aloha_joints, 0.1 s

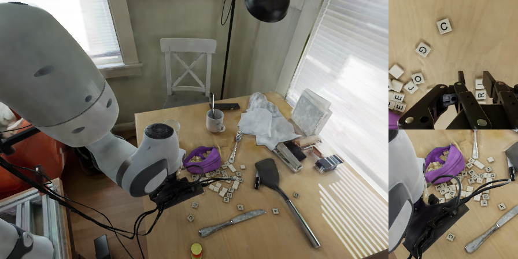R joints -22 21 14 -147 -32 166 -63, 431 -22 44, 1 -2 -100, -100 7 -1, 33. Camera 325 -344 723, 37 61 -70, 86 -51 1
[-0.387, 0.372, 0.246, -2.563, -0.563, 2.902, -1.092, 0.37]

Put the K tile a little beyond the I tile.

[-0.457, 0.434, 0.293, -2.447, -0.471, 2.837, -1.167, 0.37]
